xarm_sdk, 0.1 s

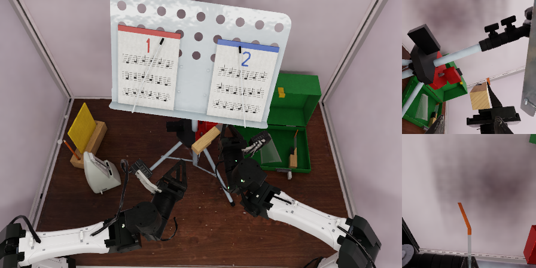R 365 -88 388, 98 15 14, 13 7 -99, 3. L 240 43 365, 94 -33 3, -15 -34 93, 47. Camera -123 -12 1113, 53 0 -85, 1 -100 1
right.set_servo_cartesian([365.3, -88.4, 387.6, -81.9, 2.8, -80.7])
right.set_gripper_position(25)
left.set_servo_cartesian([239.8, 42.9, 365.3, 88.4, -21.8, 71.3])
left.set_gripper_position(425)

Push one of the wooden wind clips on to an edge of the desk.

right.set_servo_cartesian([356.2, -73.0, 396.1, -78.8, 10.1, -82.9])
right.set_gripper_position(0)
left.set_servo_cartesian([240.9, 34.5, 387.5, 83.6, -14.2, 73.3])
left.set_gripper_position(434)
